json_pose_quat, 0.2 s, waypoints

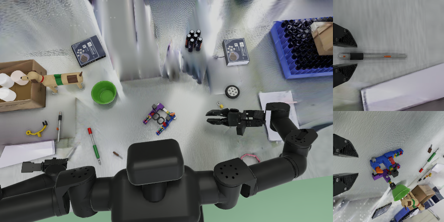R 339 -273 138, 18 87 -46, 73 20 65, 30. L 102 570 69, -1 49 -87, 100 1 0, 32. Camera 43 -41 1224, 30 -1 -96, -4 -100 -1
{"right": {"position": [0.339, -0.273, 0.138], "rotation": [0.140, -0.389, -0.761, -0.501], "gripper": 0.030}, "left": {"position": [0.102, 0.570, 0.069], "rotation": [0.180, -0.680, -0.689, -0.176], "gripper": 0.032}}

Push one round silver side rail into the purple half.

{"right": {"position": [0.339, -0.273, 0.137], "rotation": [0.139, -0.389, -0.760, -0.501], "gripper": 0.031}, "left": {"position": [0.103, 0.569, 0.068], "rotation": [0.179, -0.681, -0.688, -0.176]}}
